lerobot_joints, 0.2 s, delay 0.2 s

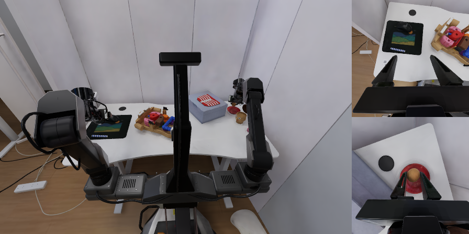R joints -11 146 -120 23 -4 7, 582 -450 70, 54 -18 -82, -32 -95 0, 31. L joints 21 59 -25 1 -11 6, 235 381 224, 75 11 -66, 15 -99 1, 81. Camera -367 25 673, 79 -2 -61, -3 -100 0
{"right_j1.pos": -10.6, "right_j2.pos": 145.5, "right_j3.pos": -120.4, "right_j4.pos": 23.0, "right_j5.pos": -4.3, "right_j6.pos": 7.1, "right_grip.pos": 34, "left_j1.pos": 21.2, "left_j2.pos": 58.9, "left_j3.pos": -25.2, "left_j4.pos": 1.4, "left_j5.pos": -11.3, "left_j6.pos": 5.8, "left_grip.pos": 88}

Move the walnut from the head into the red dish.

{"right_j1.pos": -10.8, "right_j2.pos": 146.1, "right_j3.pos": -118.1, "right_j4.pos": 20.2, "right_j5.pos": -4.0, "right_j6.pos": 6.9, "right_grip.pos": 22, "left_j1.pos": 21.2, "left_j2.pos": 58.9, "left_j3.pos": -25.2, "left_j4.pos": 1.4, "left_j5.pos": -11.3, "left_j6.pos": 5.8, "left_grip.pos": 89}
